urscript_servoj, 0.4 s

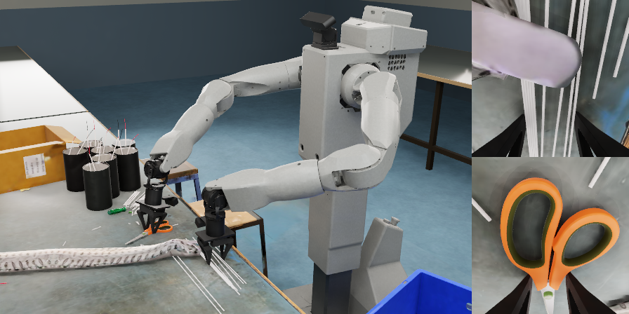R joints -82 -8 111 48 64 55 16, 761 51 15, 17 11 -98, -50 87 1, 34. L joints 66 54 -86 -84 0 38 69, 616 310 12, 0 -1 -100, -99 -14 0, 48. Torso joints -316. Base. Camera 1079 1700 878, -33 -88 -34, -93 36 0
servoj([-1.4328, -0.1340, 1.9400, 0.8336, 1.1096, 0.9514, 0.2730]) # right
rq_move(158) # right
servoj([1.1546, 0.9373, -1.4943, -1.4698, 0.0010, 0.6574, 1.2107]) # left
rq_move(118) # left
set_torso([-0.316])
set_base([0.000, 0.000, 0.0000])

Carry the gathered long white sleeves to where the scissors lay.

rq_move(255) # right
servoj([1.1547, 0.9370, -1.4944, -1.4698, 0.0019, 0.6550, 1.2099]) # left
rq_move(149) # left
set_base([0.000, 0.000, -0.0001])
